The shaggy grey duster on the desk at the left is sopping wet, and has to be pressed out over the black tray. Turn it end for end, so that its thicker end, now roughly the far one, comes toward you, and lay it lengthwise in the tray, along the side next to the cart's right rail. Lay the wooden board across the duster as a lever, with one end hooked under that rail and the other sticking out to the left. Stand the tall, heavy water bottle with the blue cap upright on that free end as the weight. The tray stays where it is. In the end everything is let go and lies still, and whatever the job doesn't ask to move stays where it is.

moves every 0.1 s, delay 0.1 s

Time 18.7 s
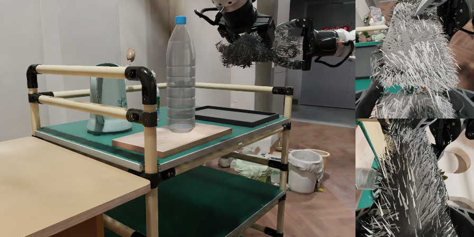C511 R565490472400504497496400496086e706508461 L549492456548560564575510435078e541425343

R500501500499500500460
R500499499499500500460
R500499499500500500460
R500499499500500500460
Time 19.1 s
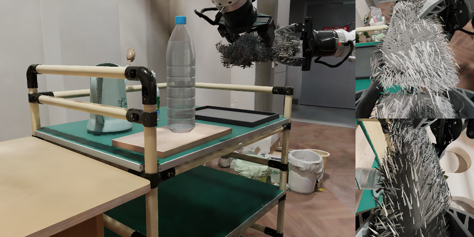C511 R565490472400504497496400497066e706508461 L549492456548560564575510435078e541425343

R500499499500500500460
hold
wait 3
L500500500500500501514
L500500500500500501508
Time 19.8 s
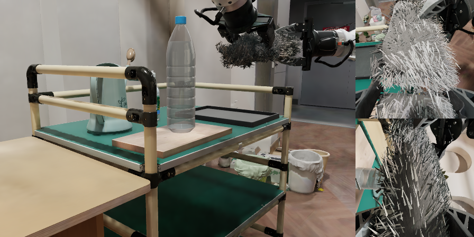C511 R565490472400504497496400497066e706508461 L549492456548560564575510435078e541425343

L501500500500500500507
hold
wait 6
L500494499
L500487497
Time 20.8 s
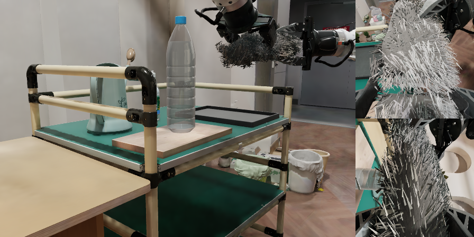C511 R565490472400504497496400497066e706508461 L549492455547560564575510435085e541425343

L498473496
R500502502 L498464496502499500500
R500502501 L498473499
R504501507499502500490 L493477499503496500500
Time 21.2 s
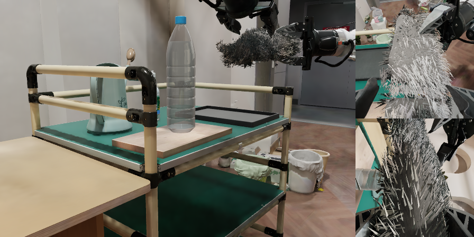C511 R565490472400504497496400497066e706508461 L548483454547560565576510436086e543424339

R509502512498503500490 L488474498504492500500
R517503520497505500490 L484476500506489499500
R522503526497507500490 L483484501506488499500
R520503524497507499490 L485492500504490499500
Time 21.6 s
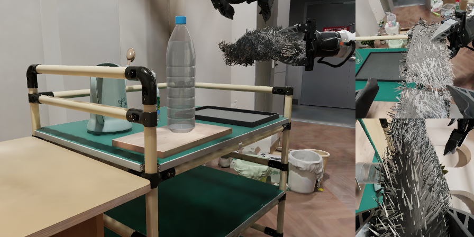C511 R570490478400503502497400500065e710507459 L543475453539556573584512446086e545426333

R520504524497507499490 L487492500505491499500
R522504526497507500490 L485492501505490499500
R523504529496508500490 L484492501505490498500
R514503517498505499490 L491494501503494499500
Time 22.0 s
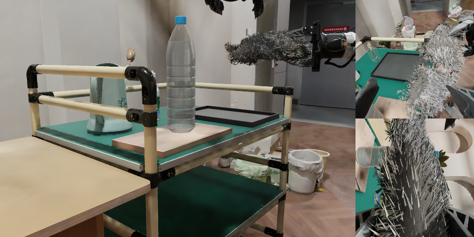C511 R577491487401504511497400505065e716504456 L538472453530551581590513458086e547430328

R513504519497507500490 L489494500503492499500
R515505526495510500490 L484491501505489499500
R514506525495509500490 L486492500505490499500
R510507526494511500490 L484491500505489498500
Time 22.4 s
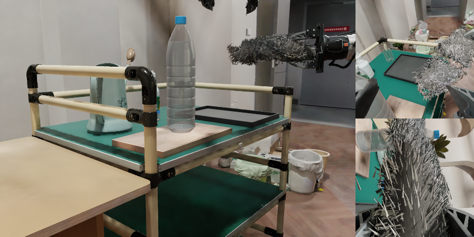C511 R584493498403505523497401511065e719503451 L531470454518545587595513473086e548434323

R509510532492516500490 L479489501507486498500
R508511534491517500490 L476488501508484498500
R507510532491516500490 L478488501507484498500
R506510532492516500490 L478489502507484498500
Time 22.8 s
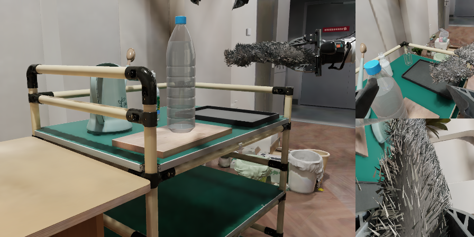C511 R588498511410510543501403523065e716506447 L522466454500537593599512495086e550439320

R506510532492516500490 L479490504507485498500
R506510532492516501490 L483498509507485498495
R505509532492516501490 L485504514507484498495
R502511531491516500490 L490513519506485498491
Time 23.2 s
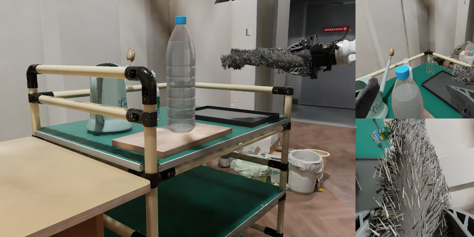C511 R591502525423516562508406534065e708511446 L513463457478526594598508521083e549439321

R499510531492516500490 L491518521506485498494
R490511529492516501490 L493519522505486498491
R483513527492515501490 L493518522505487498494
R484507515495508501490 L497512515503492498500
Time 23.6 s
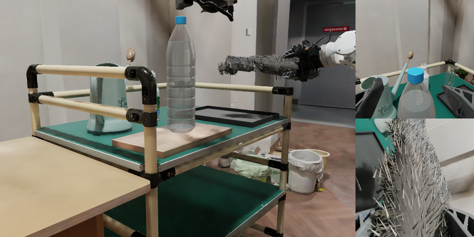C511 R591508539441525577517411542065e694516449 L507468464457518588590501544072e544432332

R482507514496508500490 L500507506
R479513519494512500490 L499499501
R476511515495509501490 L498497501
R476510516495510500490 L498497501
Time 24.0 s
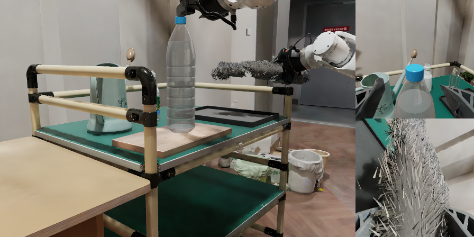C511 R585512545452531582523414546065e681518453 L507471467454518587588500547071e541430338

R476513520494512500490e443498497 L499498501
R476510516495509501490e446496491
R479513517493510501490
R479514522493513500490
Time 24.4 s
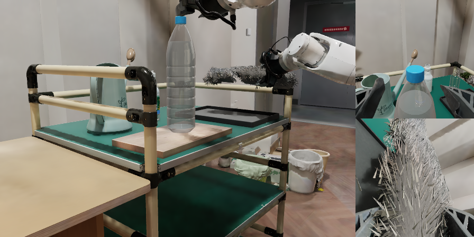C511 R575518553466538586531418548065e659517452 L507471467453518587588499548071e541430338

R479510519495510500490e449483497
R482516517496508500490e455482493
R485524516495509500490
R487523513496507500490
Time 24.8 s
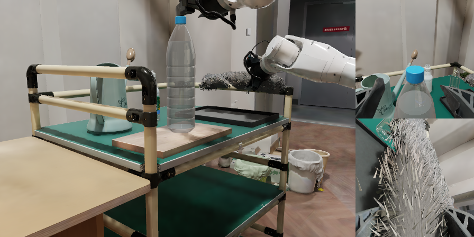C511 R568524561479544587539422548065e641511452 L507471467453517587588500548071e541430338

R491519509497503500490
R496519506
R499516505e492496498
R498513503e493496497
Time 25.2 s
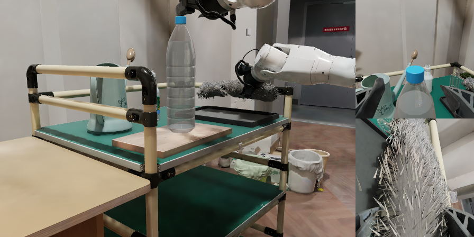C511 R565532564483547587541423549065e635507453 L507471467453517587588500548071e541430338

R499511503500501501490
R499509502
R499508501
R498507502499501500490
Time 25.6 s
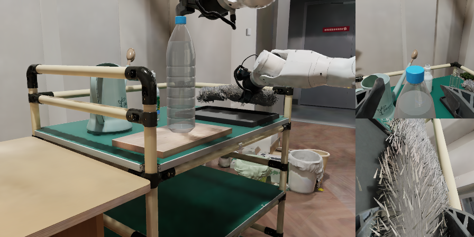C511 R565536565484546587541423549065e633506453 L507471467453517587588500548071e541430338

R499507502
R498505502
R499503501
hold
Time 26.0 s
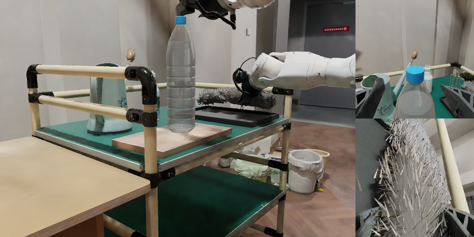C511 R564539566485547587542423549065e632505454 L507471467453517587588500548071e541430338

hold
hold
R501501500 L498500502
R501502499 L497501505
R504505497 L494503512500501500494
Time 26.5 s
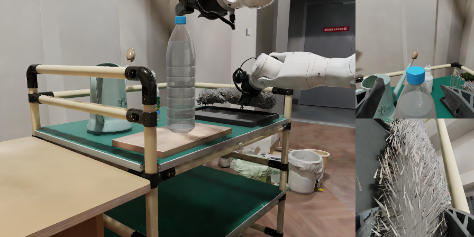C511 R564539566484547587542423549064e632505453 L506471468453517587588500548071e541429339

R505507495 L492504517500501500494
R505509495 L490505520499500500492
R504510496 L490506522499500500495
R503511498 L490505521500500500493
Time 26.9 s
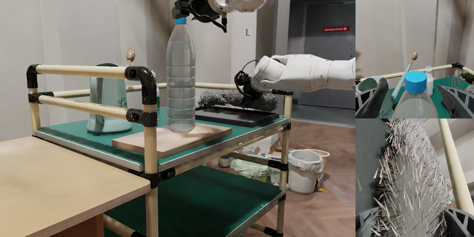C511 R566541565484547587542423549064e633506452 L503472475453517587588500547062e539428347

R502511498 L491505519500500500495
R501508498 L495503511
R500507498 L497502507
R500509499 L497502506
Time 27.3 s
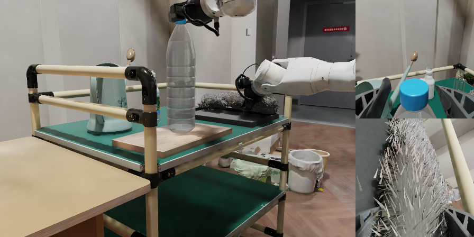C511 R566544564484547587542423549064e633507452 L500473481453517587588501547057e538428354

R500509499 L499502504
R501507499
R501505499e504502503 L500500500500500499460
R501505499e504502503 L500500500500500499460
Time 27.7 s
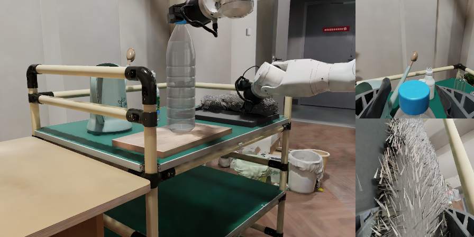C511 R566546564484546587542423549064e633507452 L499474482453517587588500547050e537428355

R502504499 L500500500500500500460
R502504499 L500500500500500500471
R502503499 L500500500500500500473
R502503499 L500500500500500500475
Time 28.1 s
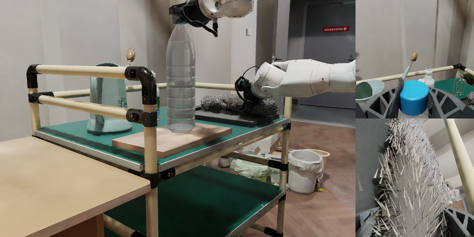C511 R566546564484547587542424549064e634507453 L499474482453517587588500547025e537428355

R502503499 L500500500500500500475
R501502500 L500500500500500500476
R501502500500500500519
R501502500500500500519
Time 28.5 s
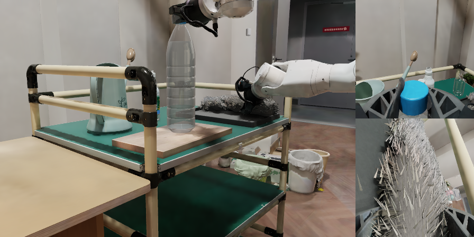C511 R566546564484547587542423549065e634507452 L499474482453517587588500547025e537428355

R500501500500500500515
R499498501
R499497501
R499497501
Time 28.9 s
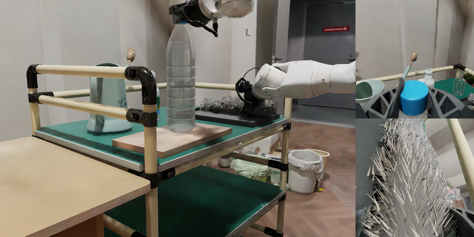C511 R567547564484547587542424549082e634507452 L499474482453517587588500547024e537428355

R499498501
R499498500
hold
hold
hold
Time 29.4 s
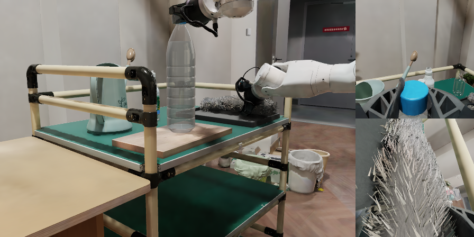C511 R567547564484547587542423549082e634507452 L499474482453517587588500547024e537428355

L500499500
L500497500
L500493500
L500490500
L500490500
L500487501
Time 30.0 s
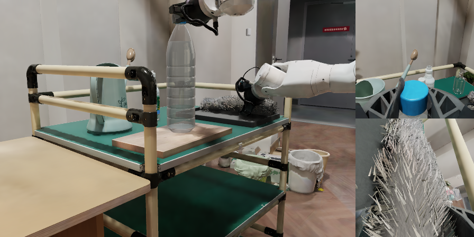C511 R566547564484547587542423549082e634507452 L499474482453519586588500548024e538427355

L499484502
L499482502
L499481502503500502490
L500480503503500502490
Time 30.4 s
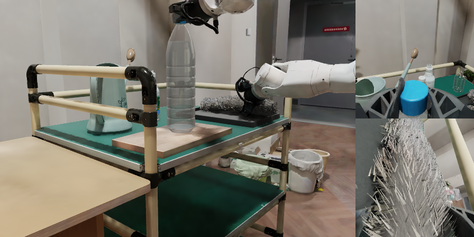C511 R566547564484547587542423549082e634507452 L499474481453521586588500548024e538427354

L500480504503501502490
L500480504504501502490
L499480504504500502490
L498480504504500502490
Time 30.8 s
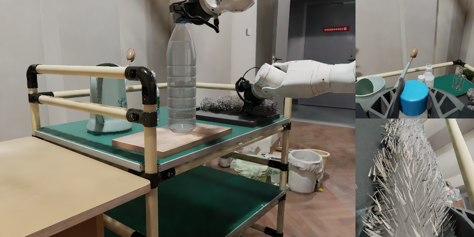C511 R566547564484547587542423549082e634507452 L500474481454522586588500547024e538427354

L499480504504500502490
L500480504504501502490
L499484503504500502490
L499490502
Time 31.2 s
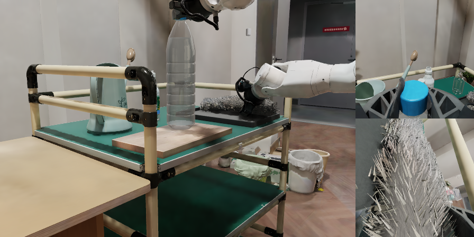C511 R566547564484547587542423549082e634507452 L500470482454519587588500547024e538427354

L499496501
hold
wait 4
R499500499 L499500503
R498500497 L497500505
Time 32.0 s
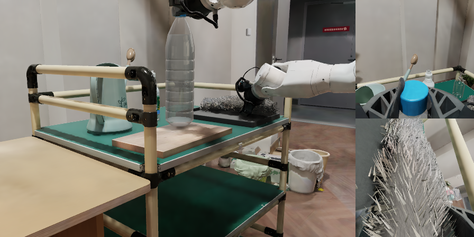C511 R566547564484547587542424549082e634507452 L499469482453518587588500547024e538426354

R495499494 L495501509
R492498491 L493504511
R489493487 L490504516
R487488485 L488504519
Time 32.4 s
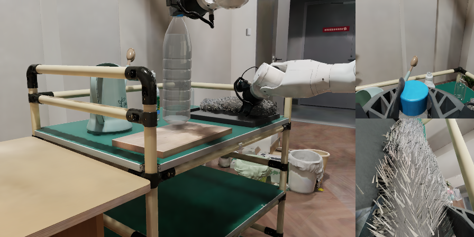C511 R564546561484547587542423549082e633507451 L497468486453517587588500547024e538426358

R485482483 L485504523
R484479482500499500500 L484505526
R485480483500495498500 L482506529
R487482484500493497500 L481506530
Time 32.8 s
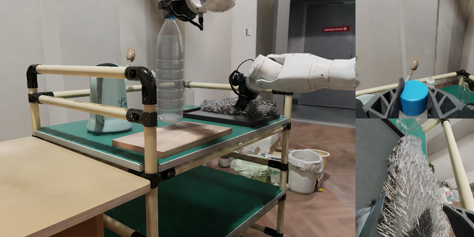C511 R558539554483548586540423550082e631506447 L491469496454517587588500547024e537428368

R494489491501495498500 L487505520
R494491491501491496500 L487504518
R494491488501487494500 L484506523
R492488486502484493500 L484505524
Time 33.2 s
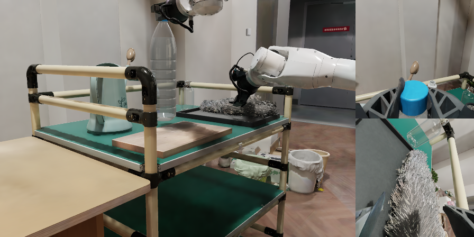C511 R554535548475549584530422555082e635509448 L485469506454517587588500547024e538431379

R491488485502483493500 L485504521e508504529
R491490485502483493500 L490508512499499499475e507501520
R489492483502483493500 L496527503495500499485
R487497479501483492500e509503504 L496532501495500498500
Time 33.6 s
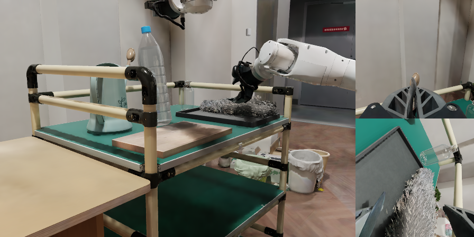C511 R550531541460551576507419558082e643512452 L481464514453513588588500547000e540432388

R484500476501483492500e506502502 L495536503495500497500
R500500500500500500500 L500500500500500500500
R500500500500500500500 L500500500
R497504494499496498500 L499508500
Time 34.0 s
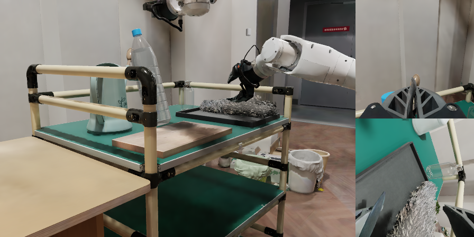C511 R546530536454553571495418558082e645513453 L479462516453510588588500547000e541434391

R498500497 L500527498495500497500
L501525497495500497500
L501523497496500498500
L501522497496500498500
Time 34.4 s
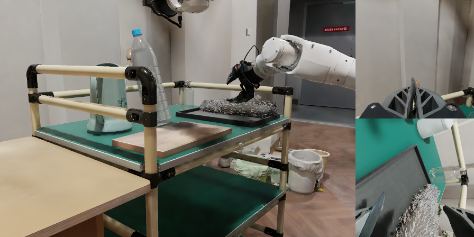C511 R546531535452554570492419558082e645513453 L479461517453509588588500547000e541433391

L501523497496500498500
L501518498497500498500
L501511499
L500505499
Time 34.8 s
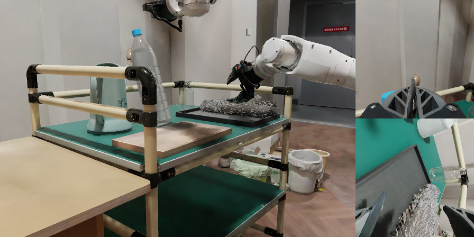C511 R546531535452554570492419557082e645513453 L479465516453512588588500547000e541434391

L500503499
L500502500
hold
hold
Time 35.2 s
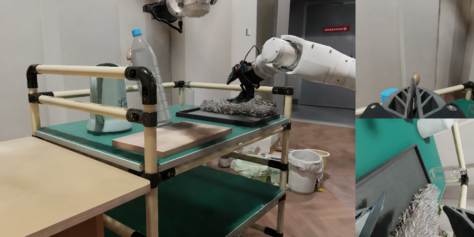C511 R546531535452554570492419557082e645513453 L479466516453513588588500547000e541434391

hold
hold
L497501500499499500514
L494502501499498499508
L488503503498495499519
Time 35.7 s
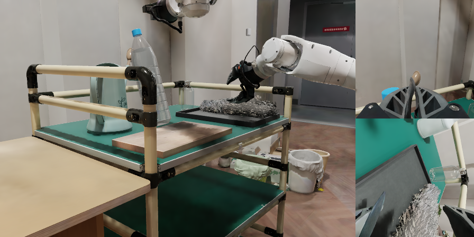C511 R546531535452554570492419557082e645513453 L479467516453514587588500548006e541434392

L483504504498492499513
L483504505498492498529
L484505504498493498521e510503520
L486502504499493499511e510502519
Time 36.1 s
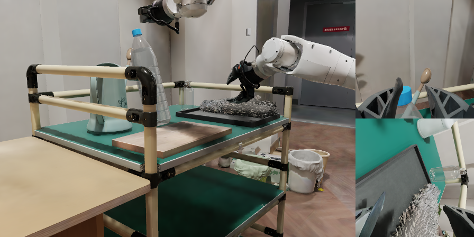C511 R546531535452554570492419557082e645513453 L472470517445518581583499556035e543436397

L493499503499496501500
L494500502499497500521
L492503501498497499521
L492502501499497499511
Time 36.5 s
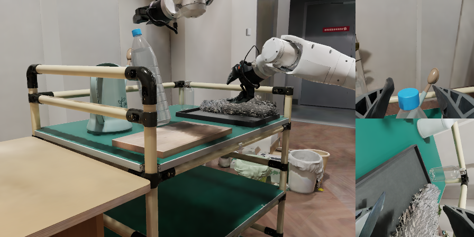C511 R546531535452554570492419557082e645513453 L469470518440520577579500561055e546438402

L493501501500497500500
L493501502499497500500
L493502502499497499500e509504513
L496500502e507501510
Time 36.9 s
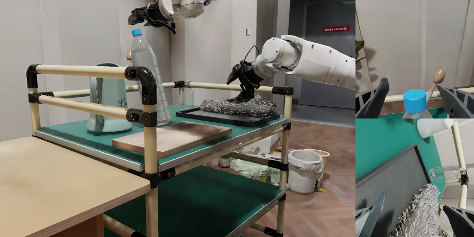C511 R546531535452554570492419557082e645513453 L466471519437522575576500565061e548440406

L498498501
L499496500
L499498500
hold
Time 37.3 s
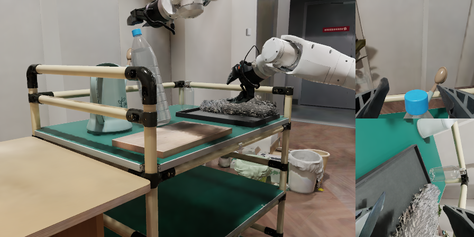C511 R546531535452554570492419557082e645513453 L465472519436522574576500565061e550440408

hold
hold
hold
R497501496500498499500 L500501501
R494501492500496498500 L500502501501499501500
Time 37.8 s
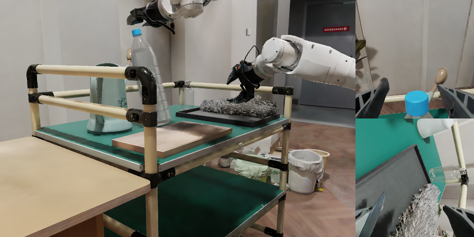C511 R546531535452554569491419557082e645513453 L465471519436522574576500565061e550441408

R489502484500491496500 L499506503
R484502479501487495500 L499509505501500501500
R481502474501485494500 L499509505502500502500
R480503471501483493500 L498509504502499502500
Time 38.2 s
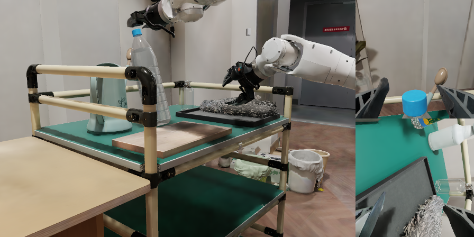C511 R541533528447557562478420555082e646513455 L464473521436520574575500566061e551444410

R479502471501483493500 L499509503501499501493
R480502472501483493500 L499509502501500501493
R480502473501484493500 L498506501500500501492
R484502477501487494500 L498505501
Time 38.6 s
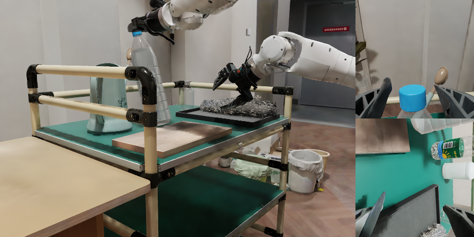C511 R533534516439563548457423547082e645512458 L464477522435517574575499566054e553449413

R487502481501489495500 L499502501
R489502485501491496500 L499501501
R491501488501493497500
R492501490500494497500 L500500501
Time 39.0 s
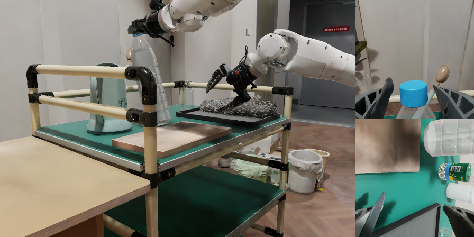C511 R528535509437567540446425539082e643510460 L464478522435518574575500566051e556450415

R494501491500495498500
R494500492500496499500 L500500501
R495500493500497499500
R495500493500497498500
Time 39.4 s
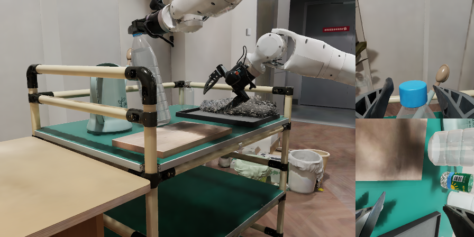C511 R526536506436568536442427535082e642509461 L464478522435518574575500566051e556450415

R494500492500496498500
R494500491500496499500
R496500494 L499501501501500500460
R498500496 L499500501500500500460
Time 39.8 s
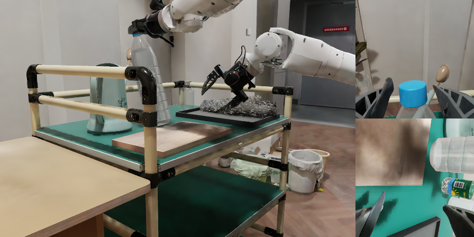C511 R525536504436569533439428533082e641508461 L464478522435517574575500566044e556450415

R498499498 L499501501499500500463
R498499498 L500500501500500500472
R498499498 L500500501500500500475
R498499498 L500500500500500500476
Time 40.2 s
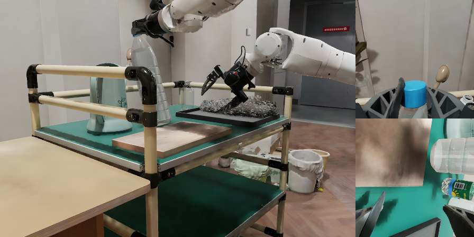C511 R525537504436570533439428533082e641508461 L464478522435517574575500566025e557450416

R499499498 L500500500500500500476
L499500500
hold
hold
